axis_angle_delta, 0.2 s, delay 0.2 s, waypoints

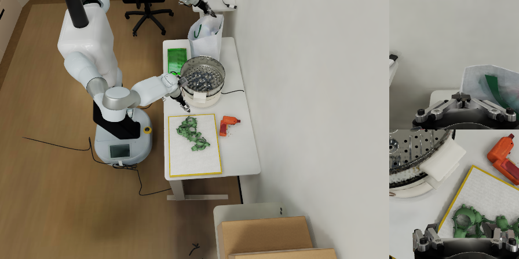R 477 -228 181, 30 10 -95, 45 -89 5, 76. L 730 433 301, 73 1 -68, -1 -100 -4, 3. Camera 469 -1011 1415, 4 45 -89, 100 -8 0

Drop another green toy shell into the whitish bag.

right position: -1.1 -2.6 -6.3; rotation: -0.76 0.58 -0.30 3.6; gripper: 7.5
left position: 0.0 0.0 0.0; rotation: 0.00 0.87 0.49 0.4; gripper: 0.0
